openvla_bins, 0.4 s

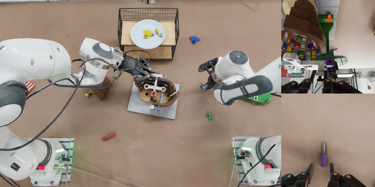R 369 -28 1083, 2 30 95, 89 -43 12, 32. L 56 -95 962, 85 32 41, 19 -93 32, 14. Camera 1065, -3 -32 -95

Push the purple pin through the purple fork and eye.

128 130 132 128 128 128 100 128 128 128 128 128 128 0
